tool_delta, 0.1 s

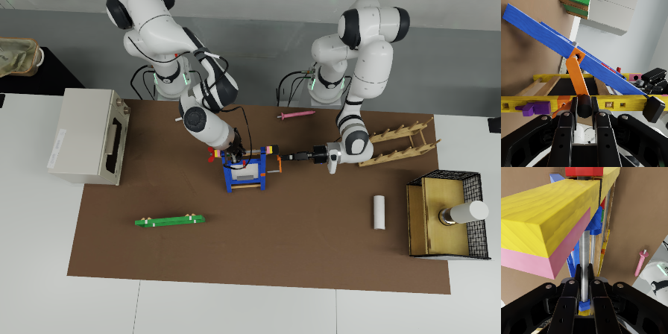R -33 1169 387, 34 94 2, -7 0 100, 10. L 135 1293 402, -100 1 -9, 1 -96 -27, 20. Camera 1449, 0 96 27, 100 0 0

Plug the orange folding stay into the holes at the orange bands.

R500500500500500500491 L499499503500498501480
